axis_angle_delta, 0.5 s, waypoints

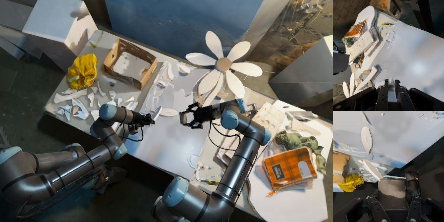R 504 -56 341, -43 72 -55, -87 -49 4, 63. L 420 103 278, 25 -59 -77, -57 55 -61, 17. Camera 231 -69 1481, 23 10 -97, 42 -91 1

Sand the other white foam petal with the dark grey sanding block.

right position: -3.3 6.1 0.0; rotation: 0.84 0.53 -0.14 8.1; gripper: 2.3
left position: 1.2 -1.2 7.8; rotation: -0.70 0.48 0.53 60.5; gripper: 0.0
